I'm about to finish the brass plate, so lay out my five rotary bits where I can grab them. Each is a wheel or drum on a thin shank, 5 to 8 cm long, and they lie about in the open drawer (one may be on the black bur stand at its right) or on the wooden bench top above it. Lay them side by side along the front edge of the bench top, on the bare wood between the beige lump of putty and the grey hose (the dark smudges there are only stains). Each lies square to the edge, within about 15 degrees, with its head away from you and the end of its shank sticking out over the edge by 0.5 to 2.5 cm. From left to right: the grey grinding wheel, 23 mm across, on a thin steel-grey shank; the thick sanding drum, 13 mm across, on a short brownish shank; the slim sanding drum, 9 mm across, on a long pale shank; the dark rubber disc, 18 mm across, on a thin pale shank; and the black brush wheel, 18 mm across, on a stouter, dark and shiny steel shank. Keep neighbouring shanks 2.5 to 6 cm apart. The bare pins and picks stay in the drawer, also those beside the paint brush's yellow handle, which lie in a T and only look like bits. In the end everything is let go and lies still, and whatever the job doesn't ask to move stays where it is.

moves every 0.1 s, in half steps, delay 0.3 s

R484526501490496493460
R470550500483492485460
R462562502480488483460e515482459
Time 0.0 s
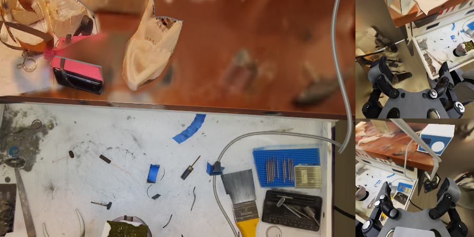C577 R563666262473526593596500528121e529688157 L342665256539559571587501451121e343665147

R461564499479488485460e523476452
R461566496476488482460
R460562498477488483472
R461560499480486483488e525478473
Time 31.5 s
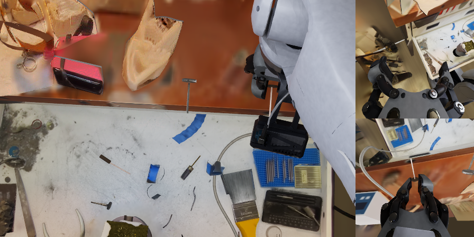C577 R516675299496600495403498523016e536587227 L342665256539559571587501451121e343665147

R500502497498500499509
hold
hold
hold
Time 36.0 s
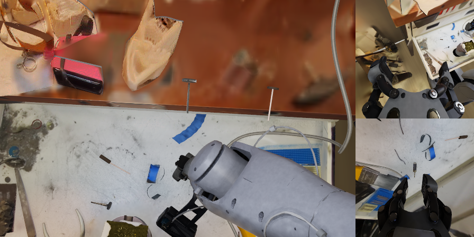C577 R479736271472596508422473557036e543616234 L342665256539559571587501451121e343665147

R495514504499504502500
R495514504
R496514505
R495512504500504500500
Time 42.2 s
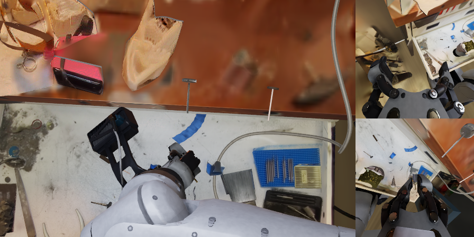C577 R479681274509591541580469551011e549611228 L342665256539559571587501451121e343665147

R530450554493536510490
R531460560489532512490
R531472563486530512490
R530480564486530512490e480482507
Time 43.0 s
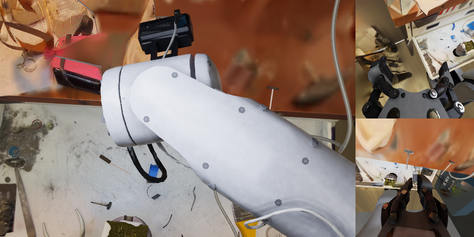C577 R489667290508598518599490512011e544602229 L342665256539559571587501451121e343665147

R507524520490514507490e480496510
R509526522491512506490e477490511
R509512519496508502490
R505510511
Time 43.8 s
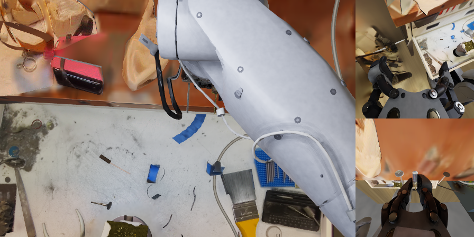C577 R494672300501600507600500495011e539601233 L342665256539559571587501451121e343665147

R500508503
R499510502
R499510502e491484498
R500506500500500500514e492482497
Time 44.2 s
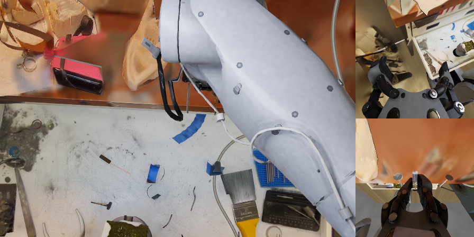C577 R494675300500600506600500495011e538600232 L342665256539559571587501451121e343665147

R503502500502500497511
R500502500501500498508
hold
R500496503
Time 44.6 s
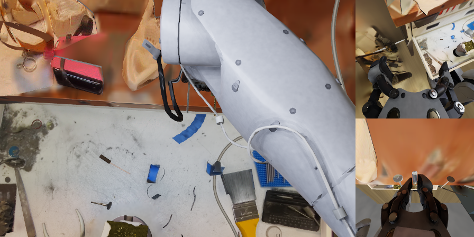C577 R494676300500600507600500495016e537598232 L342665256539559571587501451121e343665147

hold
hold
hold
hold
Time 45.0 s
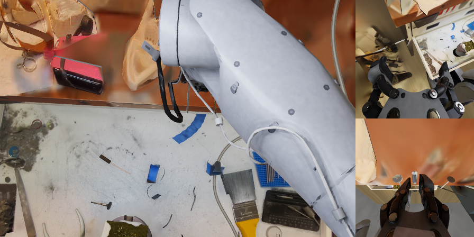C577 R494676300501600507600500495020e537598232 L342665256539559571587501451121e343665147

hold
R500486500
R501472498
R490448490504494498516
R478434479508486496516
R460458463510480493511e493448475
R452488454510478493500e493458480
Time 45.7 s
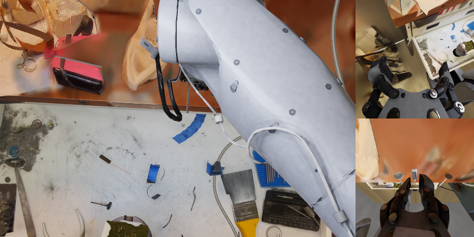C577 R494672300501600507600499495023e536596231 L342665256539559571587501451121e343665147

R451508449509478492500
R447512451508478493500
R444516451506478495500
R444520454506478495500
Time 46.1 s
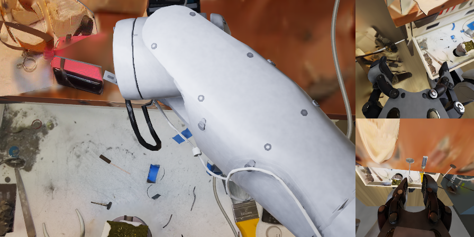C577 R486666293504599514600495508036e536588228 L342665256539559571587501451121e343665147

R446530458506478495500
R447540461505478494500e472496511
R448548462504480495500e467498515
R452550467504480495500
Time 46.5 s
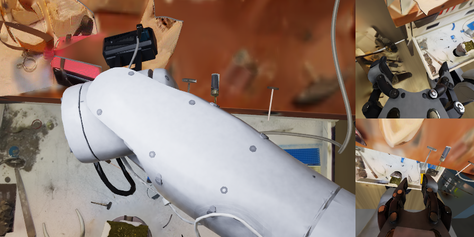C577 R475669284505598520597491522036e534587228 L342665256539559571587501451121e343665147

R454556471501480496500
R454560471501480496500
R456560475502480497500
R458562476501478498500
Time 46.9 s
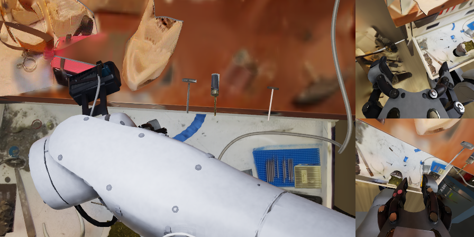C577 R465678278505597524593487534036e528588231 L342665256539559571587501451121e343665147

R458564479501480498500e459518522
R460566480500480497500e455518521
R463566483500480497500
R462566487501480498500
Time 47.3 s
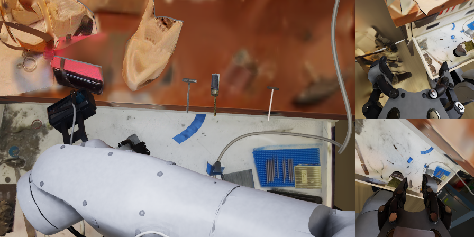C577 R456690275503596526587485546036e522593236 L342665256539559571587501451121e343665147

R463568493500480500500
R464570496500482500500
R467570501498484499500
R466570502497482500500
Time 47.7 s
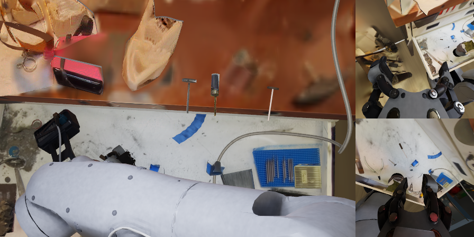C577 R449702272500596527579483558036e514598240 L342665256539559571587501451121e343665147

R469568512499482502500
R471570513499482502500
R473570517497484500500
R473570517496484502500
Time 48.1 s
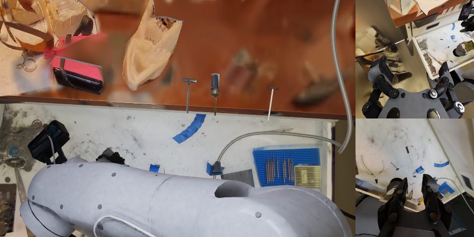C577 R442716273497596526571484568036e506606243 L342665256539559571587501451121e343665147

R485542511499490502500
R487536508499492502500
R482540514499488502500
R485544514499488502500
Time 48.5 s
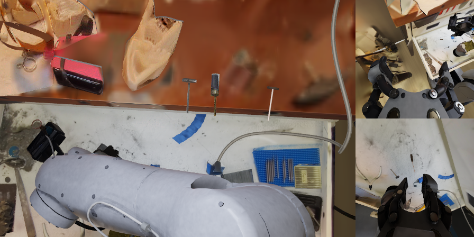C577 R437728277493597524563486576036e500615245 L342665256539559571587501451121e343665147

R491526506e499532502
R492522504499496502500e503530500
R492522504496494502500
R495522506497494500500
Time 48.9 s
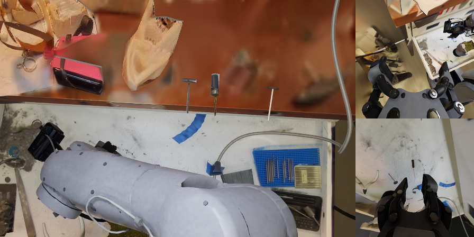C577 R434735279490597523557487581036e497620245 L342665256539559571587501451121e343665147

R495518504500494500500
R494516501
R493516502499496502500
R495516504499494502500e503522500
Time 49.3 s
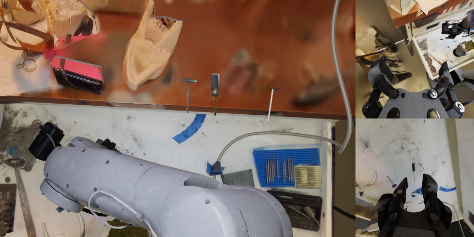C577 R433739280488597521554488583036e497625245 L342665256539559571587501451121e343665147

R495514504e506524499
R497512500499498502500
R498506499
hold
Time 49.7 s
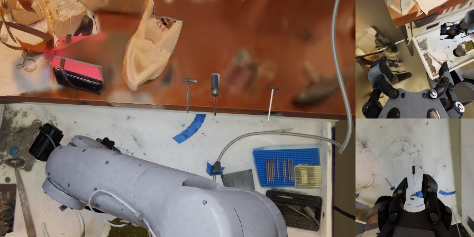C577 R431741281487597521551488585036e496627245 L342665256539559571587501451121e343665147

hold
hold
R499526504500502500486
R497550508500502500486
R496550502497500500490
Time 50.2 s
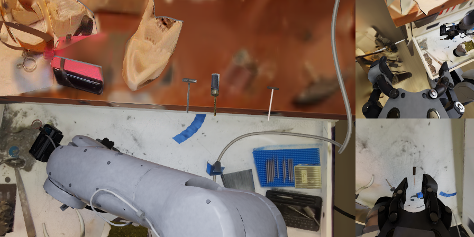C577 R431742281487597521550489586036e496630245 L342665256539559571587501451121e343665147

R494538498
R496522502500500500493e499530494
R496514499500500500493e504526495
R498508496499502502489
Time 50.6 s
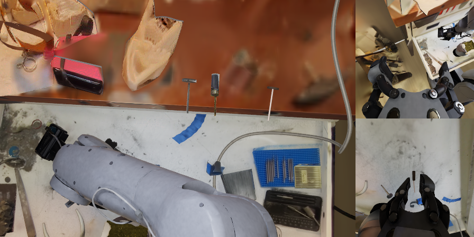C577 R431750282487597520551490585023e494635244 L342665256539559571587501451121e343665147

R503506500500502500492
R502502501500500500487
R500502500500500500491
R500500500500500500495
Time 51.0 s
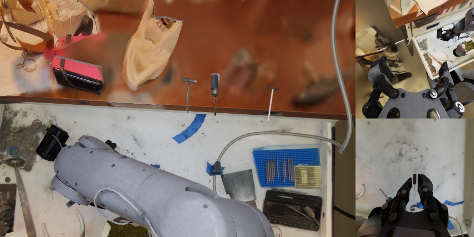C577 R430752282487597520551489585012e494639243 L342665256539559571587501451121e343665147

R500500500500500500495
R500500500500500500495
R500492500
R500482500
R500458500
R502438501
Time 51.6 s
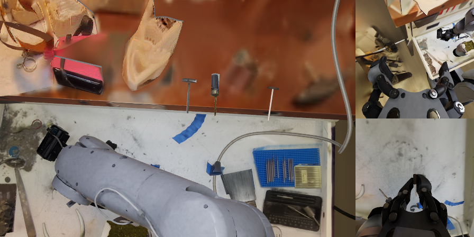C577 R430753282487597520551489585007e494639243 L342665256539559571587501451121e343665147

R500456503e521480505
R500482503e513500502
R501500496
R501502496
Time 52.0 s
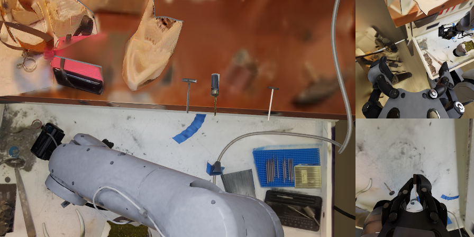C577 R430745283487597520551489585007e496634244 L342665256539559571587501451121e343665147

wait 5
R523462482502512497495
R546424464505526496495
R554402463505528496495
R558400465505526496495
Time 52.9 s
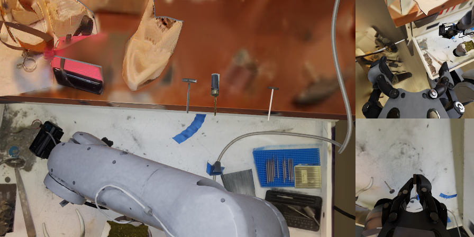C577 R431743282488597521553489584007e499633244 L342665256539559571587501451121e343665147

R559398471505526496495e573446492
R561398475504528498495e572450486
R562398486504530501495
R565400496504528501495
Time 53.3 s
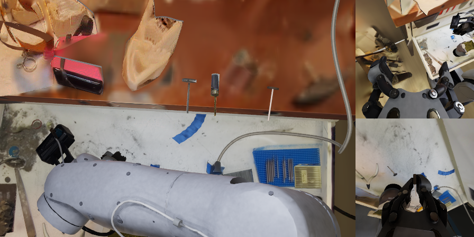C577 R443725274496597526568484571007e511621245 L342665256539559571587501451121e343665147

R567400507503528502495
R569400514503530502495
R571400518505530504495
R572400521504530505495
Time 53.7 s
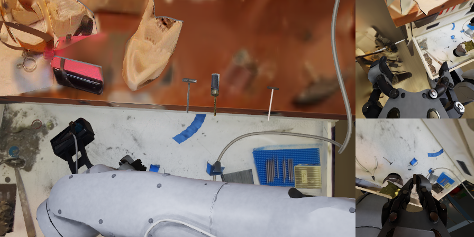C577 R456705271503596527581482555007e525611241 L342665256539559571587501451121e343665147

R573404526504530505495
R575406533505530506495
R572420538504528508495
R568430543504528508495
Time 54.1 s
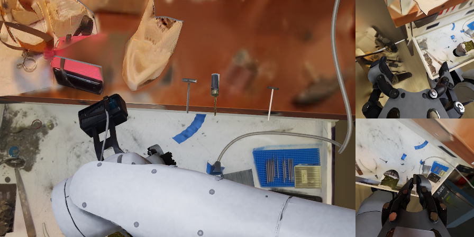C577 R470686273506596527592484537007e537601233 L342665256539559571587501451121e343665147

R560448547502524507495
R553462546502520507495
R550476550501518506495e507484483
R550482554500516507495e503486490
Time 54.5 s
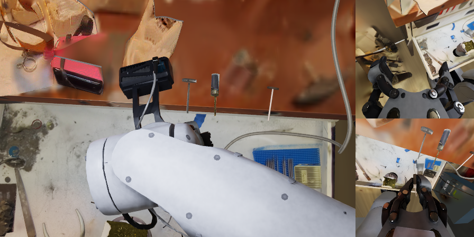C577 R484672280507596528597488519007e546595224 L342665256539559571587501451121e343665147

R551486560501516506495
R546492559498516506495
R546502556497516508495
R541508555497516508495
